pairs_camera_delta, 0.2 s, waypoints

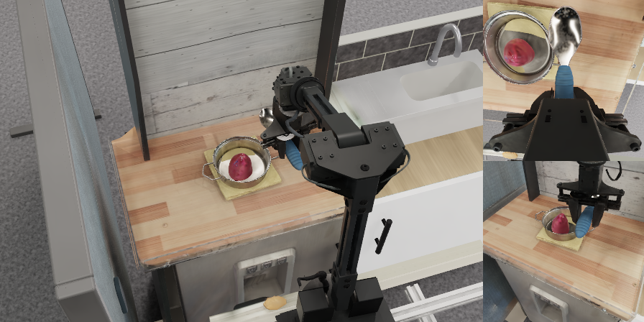R 77 -24 1015, 1 58 82, 90 -36 25, 23. Camera 897, 0 -59 -81

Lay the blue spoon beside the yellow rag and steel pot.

position x=+35 y=+13 z=+31 rotation rx=-1.4 ry=+0.3 rz=+1.7 grip=-14
